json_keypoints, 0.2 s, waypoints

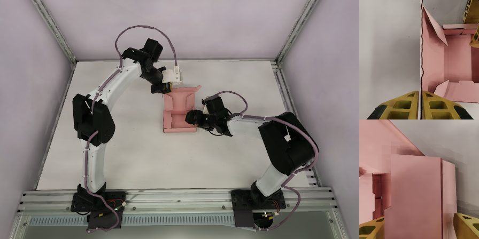R 338 -70 43, 43 54 -72, 0 -80 -60, 56. L 424 33 162, 12 -49 -86, -99 -1 -13, 1. Camera -112 -3 852, 49 -1 -87, -1 -100 0
{"right": {"points": [285.7, -135.1, 129.7, 337.5, -39.6, 66.0, 337.5, -100.5, 20.3]}, "left": {"points": [409.6, 92.0, 265.9, 413.5, 32.7, 161.2, 434.0, 33.0, 163.8]}}

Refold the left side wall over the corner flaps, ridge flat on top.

{"right": {"points": [283.2, -136.5, 131.0, 337.0, -40.8, 69.2, 337.8, -101.3, 23.1]}, "left": {"points": [409.7, 91.8, 269.2, 418.4, 32.6, 164.8, 438.1, 33.0, 168.1]}}
